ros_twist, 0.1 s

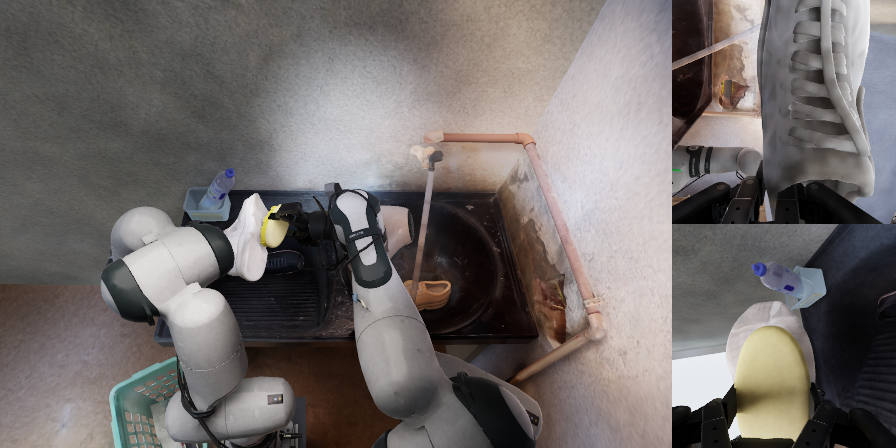R 423 167 256, 29 88 -38, -20 -33 -92, 65. L 351 252 213, -18 -95 24, 14 22 97, 14. Camera -132 36 1102, 55 -2 -84, -5 -100 -1

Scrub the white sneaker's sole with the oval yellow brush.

right_twist: {linear: {x: 0.151, y: 0.003, z: -0.028}, angular: {x: -0.02, y: 0.02, z: 0.08}}
right_gripper: {position: 0.025}
left_twist: {linear: {x: 0.000, y: 0.000, z: 0.000}, angular: {x: 0.00, y: 0.00, z: 0.00}}
left_gripper: {position: 0.000}
